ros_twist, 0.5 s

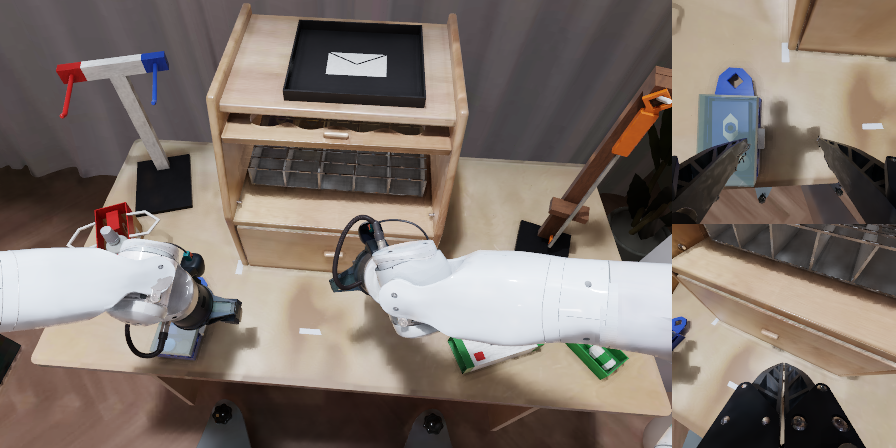R 449 -68 150, 54 23 -81, 39 -92 0, 0. L 369 204 67, 19 -10 -98, -2 -99 10, 87. Camera 83 -40 821, 56 3 -83, 5 -100 0

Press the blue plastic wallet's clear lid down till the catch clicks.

right_twist: {linear: {x: 0.000, y: 0.000, z: 0.000}, angular: {x: 0.00, y: 0.00, z: 0.00}}
right_gripper: {position: 0.000}
left_twist: {linear: {x: 0.000, y: -0.003, z: -0.026}, angular: {x: 0.04, y: 0.02, z: -0.01}}
left_gripper: {position: 0.087}
